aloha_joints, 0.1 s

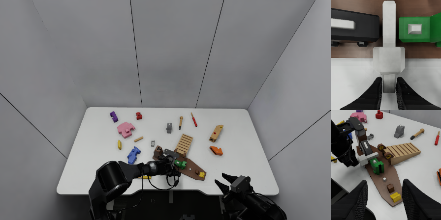R joints 35 13 -16 4 35 -5, 136 -200 217, 71 55 -44, 61 -79 0, 36. L joints -55 106 -57 20 33 -48, 233 21 44, 26 -11 -96, -40 -91 0, 14. Camera -101 59 970, 63 -2 -77, 0 -100 2
[-0.955, 1.849, -0.998, 0.349, 0.577, -0.837, 0.14, 0.619, 0.235, -0.281, 0.073, 0.602, -0.093, 0.36]

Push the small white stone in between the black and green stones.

[-0.954, 1.871, -0.983, 0.349, 0.562, -0.842, 0.00, 0.619, 0.235, -0.281, 0.073, 0.602, -0.093, 0.36]
